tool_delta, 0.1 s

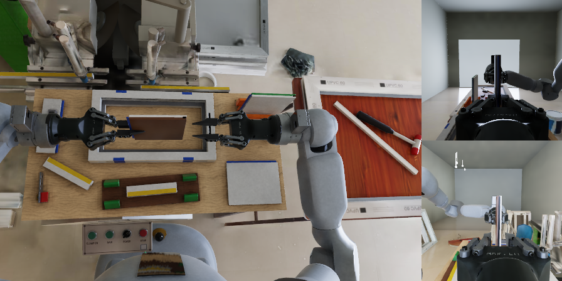R 81 699 225, -100 0 -5, -5 0 100, 26. L -47 702 222, 100 -2 5, 5 -1 -100, 10. Camera 1068, 15 95 27, 99 -16 0

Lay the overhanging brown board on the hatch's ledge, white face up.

R500501492499500500499 L500500500500500500490
